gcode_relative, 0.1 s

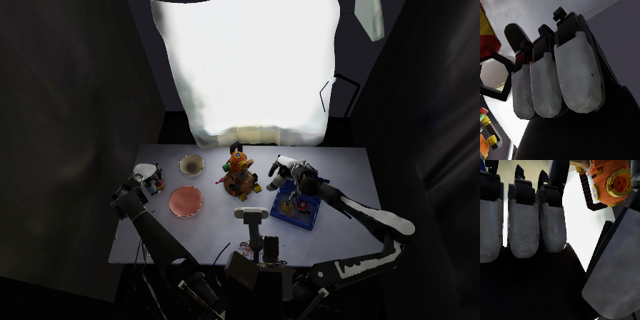R 408 -80 191, -8 84 -53, -94 11 32, 61, tips 31 117 77, 34 31 83, 22 77 10, 38 76 -3, 52 74 -17. L 462 441 25, 3 -64 -77, 100 4 1, 53, tips 31 -108 76, 32 -28 79, 21 -71 12, 36 -70 -1, 51 -70 -13. Camera -127 9 1200, 53 3 -85, 4 -100 -2

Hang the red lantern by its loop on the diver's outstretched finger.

T1 G91 G1 X0.0 Y0.0 Z0.0 A0.0 B0.0 C0.0 S66.1
T2 G91 G1 X0.0 Y0.0 Z0.0 A-0.1 B0.2 C-0.1 S11.2
T2 M100 (thumb) 1.0 6.3 -1.0
T2 M100 (index) 0.9 -6.2 -1.3
